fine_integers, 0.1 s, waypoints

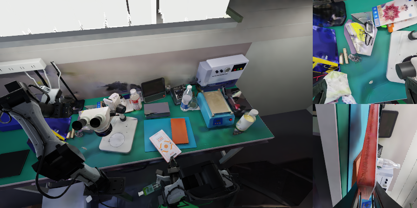R 111 -57 49, 98 7 -16, 15 14 98, 17. L 273 482 315, 49 2 -87, 1 -100 -2, 98. Camera -129 21 862, 62 0 -78, -3 -100 -2
11115,-5664,4866,11828,14435,10835,1668,27327,48159,31548,-30200,-123,-7859,9819

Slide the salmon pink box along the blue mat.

11157,-5316,7557,12035,14388,11071,0,27325,48154,31553,-30201,-122,-7862,9820
